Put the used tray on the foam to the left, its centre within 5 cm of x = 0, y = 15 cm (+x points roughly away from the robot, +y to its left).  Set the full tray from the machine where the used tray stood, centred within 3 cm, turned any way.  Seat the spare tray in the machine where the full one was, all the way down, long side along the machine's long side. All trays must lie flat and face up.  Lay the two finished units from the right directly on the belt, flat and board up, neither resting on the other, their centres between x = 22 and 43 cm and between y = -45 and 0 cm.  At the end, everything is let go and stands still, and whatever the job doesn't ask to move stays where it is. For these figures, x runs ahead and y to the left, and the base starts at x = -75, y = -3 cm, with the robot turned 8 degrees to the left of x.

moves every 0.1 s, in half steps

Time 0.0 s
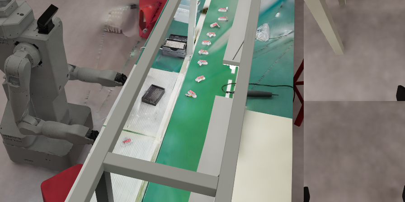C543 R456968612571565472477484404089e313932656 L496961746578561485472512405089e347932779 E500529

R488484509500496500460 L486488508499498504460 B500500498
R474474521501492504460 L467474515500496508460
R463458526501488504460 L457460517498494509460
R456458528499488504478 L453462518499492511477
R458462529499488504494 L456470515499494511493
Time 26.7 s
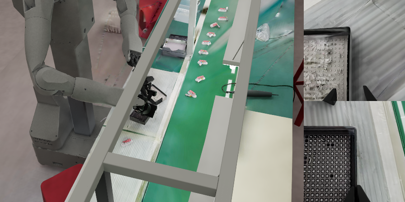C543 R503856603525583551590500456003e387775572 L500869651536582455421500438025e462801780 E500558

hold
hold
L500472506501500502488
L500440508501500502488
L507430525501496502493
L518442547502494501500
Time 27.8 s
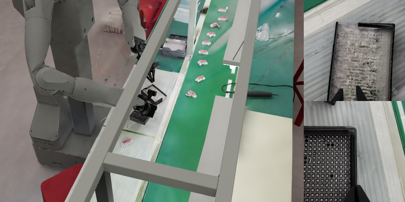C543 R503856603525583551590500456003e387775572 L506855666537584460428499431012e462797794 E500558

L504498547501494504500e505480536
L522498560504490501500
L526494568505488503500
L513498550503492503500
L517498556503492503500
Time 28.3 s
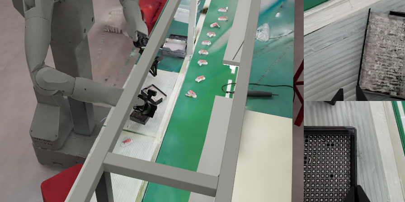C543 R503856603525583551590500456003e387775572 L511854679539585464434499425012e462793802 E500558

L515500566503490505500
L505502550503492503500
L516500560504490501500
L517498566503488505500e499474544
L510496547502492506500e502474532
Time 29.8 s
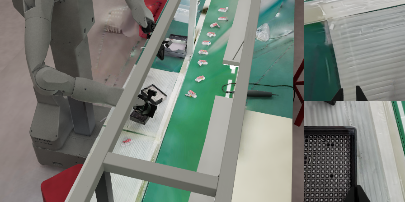C543 R503856603525583551590500456003e387775572 L522852715538590478453498412012e458781825 E500558

L515498566503488505500e497466536
L511498549503492503500e501468529
L519494559504492501500
L525488566502488501500
L515494548503492503500
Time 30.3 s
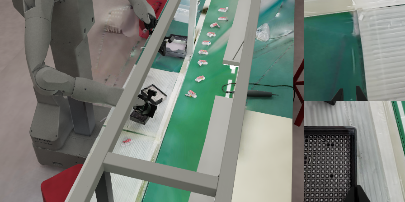C543 R503856603525583551590500456003e387775572 L525851727537591482460498408012e457776831 E500558

L517496558503492503500
L519494565503488503500
L511498549503492503500
L518496560505492503500
L518498570503490505500
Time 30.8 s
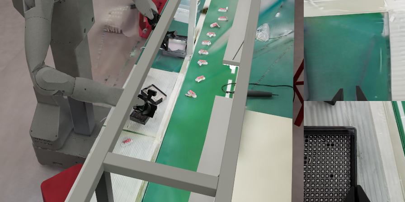C543 R503856603525583551590500456003e387775572 L529850738536592486466499406012e455771836 E500558

L512498553501492504500
L518498561502492501500
L518500568503492503500
L511502551501494504500e499470519
L515500558501494504500e497468521
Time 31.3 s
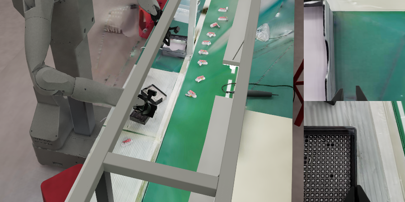C543 R503856603525583551590500456003e387775572 L532851751534593488472499404012e453766841 E500558

L523496566501494504500
L521492550
L521498558
L521502565499498504500
L515500550
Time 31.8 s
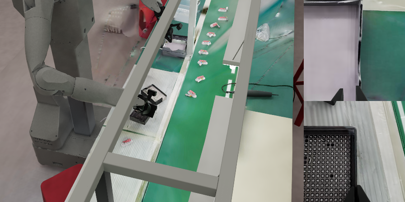C543 R503856603525583551590500456003e387775572 L537852762532594488474496403012e452762845 E500558

L520498563
L524498568501496502500
L517498549
L520498563502496501500
L523500564499498504500
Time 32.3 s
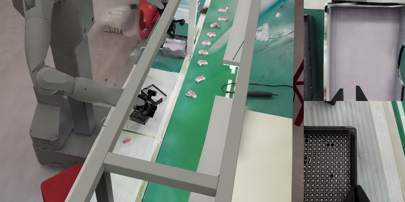C543 R503856603525583551590500456003e387775572 L541852774530594488476495403012e450758848 E500558

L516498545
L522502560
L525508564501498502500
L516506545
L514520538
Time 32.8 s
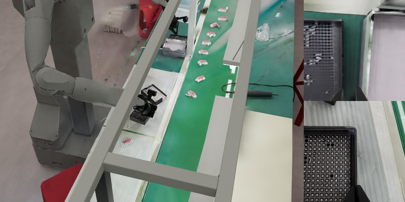C543 R503856603525583551590500456003e387775572 L547854786530595488478495403012e450757849 E500558

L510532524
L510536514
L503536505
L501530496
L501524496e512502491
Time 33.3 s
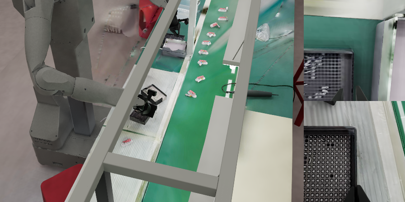C543 R503856603525583551590500456003e387775572 L549861789530595489478495403012e451759847 E500558

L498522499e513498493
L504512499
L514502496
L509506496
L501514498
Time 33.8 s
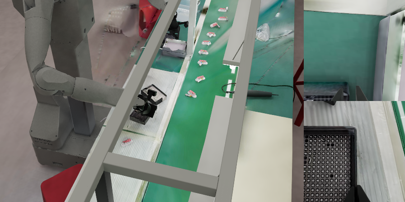C543 R503856603525583551590500456003e387775572 L549865788529595489478495403012e453760845 E500558

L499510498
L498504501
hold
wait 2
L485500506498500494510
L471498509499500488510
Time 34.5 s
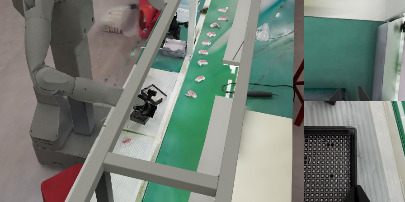C543 R503856603525583551590500456003e387775572 L550866787533593487478495403018e452760845 E500558

L449500517499500482506
L441500526501502479500
L455502524501502489500
L462500520502500491500
L470496512499500488500
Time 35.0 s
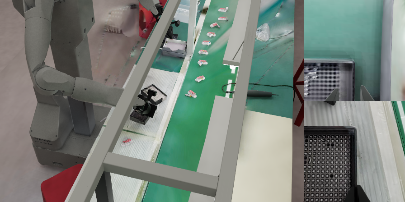C543 R503856603525583551590500456003e387775572 L539867792546588487477498403021e444756853 E500558

L470494506499502488500
L471498509500500492500
L480500509
L483498506501500496500
L487496505500502494500
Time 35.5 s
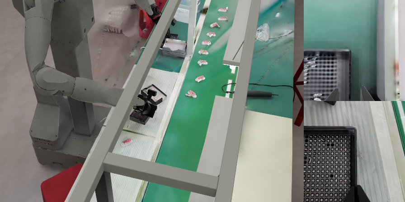C543 R503856603525583551590500456003e387775572 L536866792552584486476499403021e441753855 E500558

L483496506500502494500
L480500509500500494500
L479500507
L485498506499500498500
L493496504
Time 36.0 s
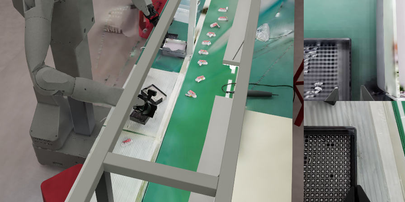C543 R503856603525583551590500456003e387775572 L532866793555582485475499403021e439752857 E500558

L497496505
L498496501
hold
hold
L498498499
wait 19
L496504501
L492512502
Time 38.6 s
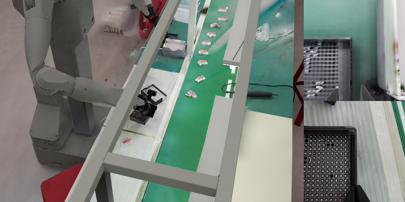C543 R503856603525583551590500456003e387775572 L532866794556582485475499403021e439752857 E500558

L490516501
L490516501
L494510500
L498512499
L499514496
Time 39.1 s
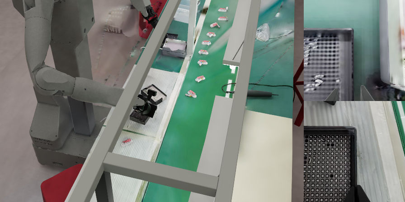C543 R503856603525583551590500456003e387775572 L530869794556582486476500403021e438752857 E500558

L499516496
L498510494500500500479
L499504496500500500479
L499502498500500500492
hold
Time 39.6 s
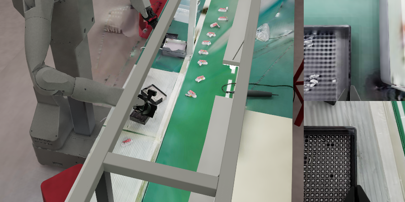C543 R503855604525583551590500456003e387775572 L530870794556582486475500403003e438753856 E500558

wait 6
R506498515 L499478498
R510498530500502500498 L499456498
R514500544 L501432502
R516502552500502500498 L502416508
R514502546 L514410513
R515500548500502500498 L515414496499500498498
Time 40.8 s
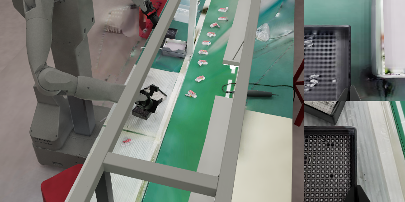C543 R506856613526582551589501454003e389777575 L529857794555582486475500403003e437746860 E500558

R517500549 L511420480498500501498
R513500540499502498498 L508436475
R515500548 L511456464494500502498
R517502556500504500498 L511474454493500504498
R520502561 L514480443493500504498
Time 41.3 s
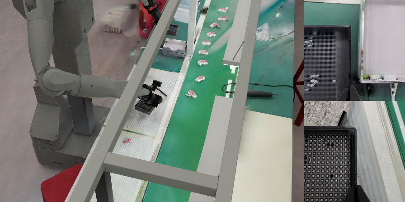C543 R511856624528582549587500451003e392781578 L530848788553584484476496403003e437743860 E500558

R519500572500502500498 L515480430493502504498
R519500572 L514482426491502504498
R520500567500502500498 L513484431490502503498
R521500565500504500498e519530534 L514484436492502502498
R523500566e520530538 L514484436493502504498
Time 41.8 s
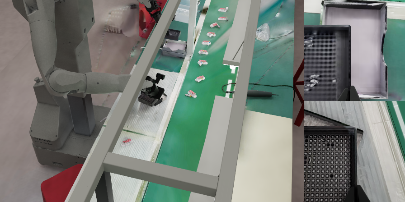C543 R515856639529582549586500448003e397787585 L532846772549584478475489404003e442749856 E500558

R522498569502502499498 L516482434493500504498e517536477
R518502568501502502498 L518480433491500504498e516538475
R520502567500504500498 L509490440493500504498
R522500567 L495506450496502507498
R520498569500502500498 L500498469
